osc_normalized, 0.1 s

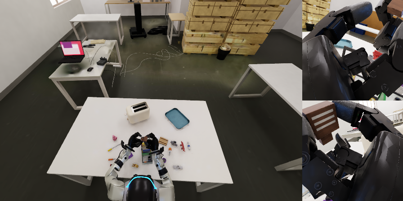R 306 -2 259, 0 73 68, 97 -15 16, 35, tips 4 63 132, 2 107 128, -40 44 61. L 323 47 213, -21 -68 70, -98 14 -15, 41, tips -4 -62 132, -5 -110 135, -41 -42 56. Camera -64 -54 1088, 67 3 -74, 4 -100 0

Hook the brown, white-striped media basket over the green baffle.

[0.000, 0.000, 0.000, 0.000, 0.000, 0.000, 1.00, 0.000, 0.000, 0.000, 0.000, 0.000, 0.000, 0.000, 0.000, 0.000, -0.003, -0.002, 0.000, 0.000, 0.000, 0.000, 0.21, 0.000, 0.000, 0.000, 0.000, 0.000, 0.000, 0.000, 0.000, 0.000]
